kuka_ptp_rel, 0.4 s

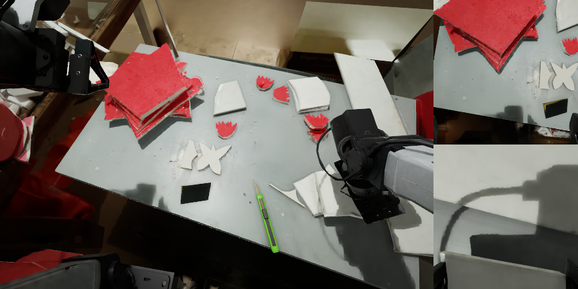R joints 11 87 43 -40 29 78, 259 -263 47, 18 -46 -87, -93 -37 1, 86. L joints 13 77 99 -85 6 11, 273 274 317, 46 0 -89, 1 -100 0, 98. Camera 54 0 566, 47 13 -87, 15 -99 -7

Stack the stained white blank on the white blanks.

R: PTP_REL {A1 0.14, A2 2.55, A3 7.53, A4 0.99, A5 -1.70, A6 -12.06}
R: GRIP(81.6)
